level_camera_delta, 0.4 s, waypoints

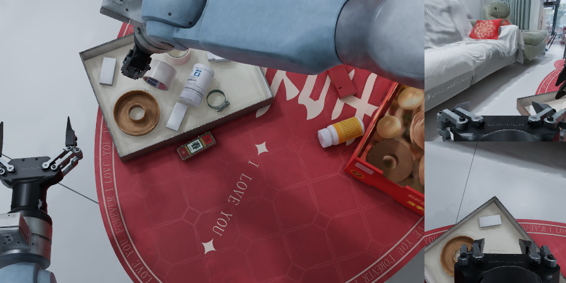R -135 1015 436, -31 93 19, 30 -9 95, 60. L -281 974 308, -8 29 95, 100 1 8, 104. Camera 1101, 0 96 27, 100 0 0

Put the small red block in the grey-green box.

R658500487492542499501
